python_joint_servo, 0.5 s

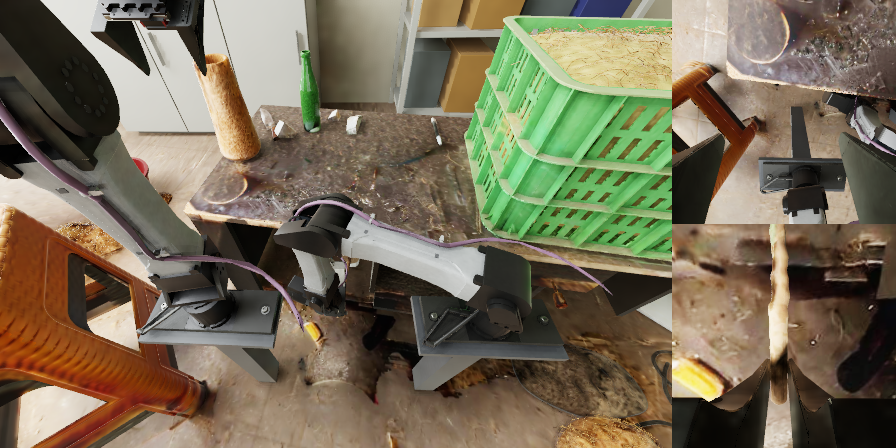R joints 68 180 82 9 33 71, 172 28 96, 51 -19 -84, -10 -98 16, 13. L joints 12 85 111 -88 4 10, 267 279 771, 46 2 -89, 2 -100 -1, 87. Camera -176 4 917, 65 5 -76, 5 -100 -2
right.servo_j([1.182, 3.134, 1.426, 0.152, 0.574, 1.244])
right.gripper.move(0.013)
left.servo_j([0.203, 1.483, 1.931, -1.543, 0.074, 0.174])
left.gripper.move(0.087)

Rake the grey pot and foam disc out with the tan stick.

right.servo_j([1.326, 2.988, 1.108, 0.349, 0.412, 1.394])
right.gripper.move(0.000)
